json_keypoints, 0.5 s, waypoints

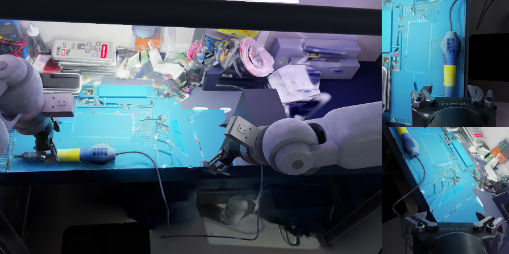R 469 0 140, 56 25 -79, 78 -48 40, 102. L 502 371 98, 25 -10 -96, -97 -3 -25, 76. Camera -4 212 864, 58 -19 -80, -12 -98 14
{"right": {"points": [402.0, -29.8, 234.8, 421.9, 29.3, 115.6, 516.5, -29.6, 164.2]}, "left": {"points": [471.1, 382.7, 213.5, 455.1, 369.8, 85.9, 548.0, 372.4, 110.1]}}

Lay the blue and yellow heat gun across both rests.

{"right": {"points": [406.3, -22.5, 224.4, 425.2, 31.2, 102.5, 521.0, -23.7, 154.0]}, "left": {"points": [480.2, 386.1, 213.2, 458.0, 381.4, 86.0, 551.6, 378.6, 105.8]}}
